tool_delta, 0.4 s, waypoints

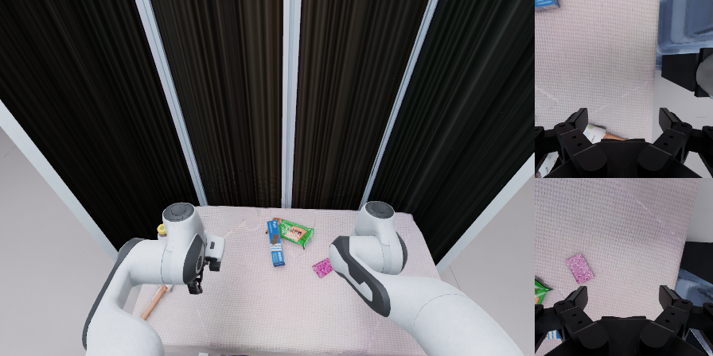R 273 897 443, 0 100 0, 11 0 -99, 85. L -216 842 396, -2 100 -1, -5 -1 -100, 85. Camera 1151, -1 72 70, 100 2 0

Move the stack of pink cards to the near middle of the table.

R469375638500500459492
